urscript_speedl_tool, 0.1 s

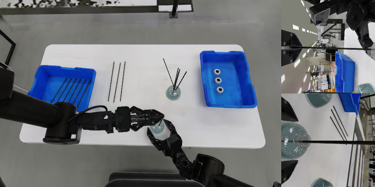R 47 834 192, -42 42 81, 89 0 46, 80. L 50 612 167, 98 18 12, -11 -2 99, 3. Camera 856, -3 92 39, 100 3 0

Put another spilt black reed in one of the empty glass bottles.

speedl(in_tool([0.000, 0.000, 0.000, 0.00, 0.00, 0.00]), a=5) # right
rq_move(108) # right
speedl(in_tool([-0.017, 0.002, -0.008, 0.00, 0.00, 0.00]), a=5) # left
rq_move(211) # left
